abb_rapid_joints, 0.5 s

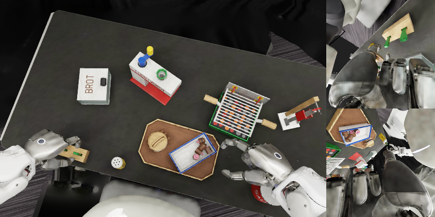R joints 34 -73 40 111 -83 19 12, 365 -123 199, -24 70 -67, -95 -31 1, 59, tips -49 -66 203, -45 -136 202, -17 -80 100, 3 -81 93, 21 -87 83. L joints 79 -108 -37 125 -110 -10 -4, 239 334 103, 1 -26 -97, 100 3 0, 30, tips -36 83 198, -34 122 198, -12 80 100, 7 81 93, 26 87 83. Camera 251 30 972, 25 9 -96, 33 -95 0
T_ROB_R: MoveAbsJ [34.0,-73.2,40.5,111.5,-83.1,19.0,11.5], vmax, fine, tool0;
T_ROB_R: g_MoveTo 59.2;
T_ROB_R: Set_thumb [-48.9,-66.4,202.8];
T_ROB_R: Set_index [-44.8,-135.7,202.5];
T_ROB_R: Set_middle [-17.2,-80.0,99.7];
T_ROB_R: Set_ring [3.1,-81.3,93.5];
T_ROB_R: Set_little [21.3,-87.0,82.9];
T_ROB_L: MoveAbsJ [78.8,-108.0,-36.7,125.1,-109.6,-9.5,-3.8], vmax, fine, tool0;
T_ROB_L: g_MoveTo 29.8;
T_ROB_L: Set_thumb [-35.6,83.4,197.8];
T_ROB_L: Set_index [-33.9,121.5,198.3];
T_ROB_L: Set_middle [-12.5,79.7,100.4];
T_ROB_L: Set_ring [7.4,81.5,93.4];
T_ROB_L: Set_little [25.6,87.2,82.6];

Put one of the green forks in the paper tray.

T_ROB_R: MoveAbsJ [29.8,-78.3,47.4,113.5,-83.3,21.8,12.8], vmax, fine, tool0;
T_ROB_R: g_MoveTo 62.1;
T_ROB_R: Set_thumb [-48.8,-66.7,202.8];
T_ROB_R: Set_index [-44.7,-135.4,202.5];
T_ROB_R: Set_middle [-17.1,-79.9,99.8];
T_ROB_L: g_MoveTo 32.0;
T_ROB_L: Set_thumb [-35.5,83.7,197.7];
T_ROB_L: Set_index [-33.6,120.7,198.1];
T_ROB_L: Set_ring [7.5,81.3,93.5];
